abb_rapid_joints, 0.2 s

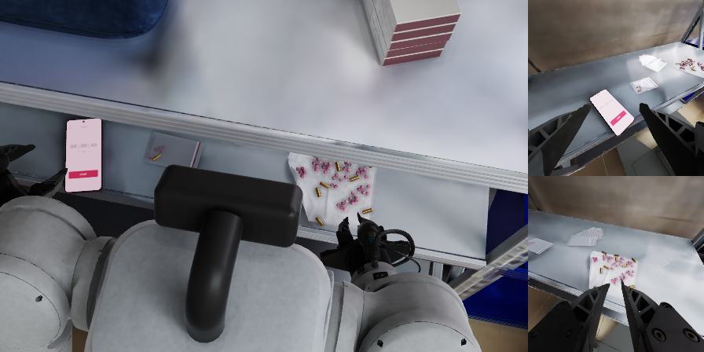R joints -143 -76 88 -123 0 17 8, 261 -159 98, 74 24 -62, 31 -95 1, 24. L joints 121 -84 -142 -102 6 8 -73, 254 399 139, 74 -33 -59, -41 -91 0, 82. Camera -87 -63 1232, 33 6 -94, 19 -98 0
T_ROB_R: MoveAbsJ [-142.8,-76.0,88.2,-122.7,-0.1,16.7,8.3], vmax, fine, tool0;
T_ROB_R: g_MoveTo 24.0;
T_ROB_L: MoveAbsJ [121.4,-83.6,-141.8,-101.8,6.3,7.6,-73.5], vmax, fine, tool0;
T_ROB_L: g_MoveTo 82.2;

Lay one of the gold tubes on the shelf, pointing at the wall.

T_ROB_R: MoveAbsJ [-140.0,-74.4,86.6,-120.1,-1.0,17.3,9.8], vmax, fine, tool0;
T_ROB_R: g_MoveTo 17.8;
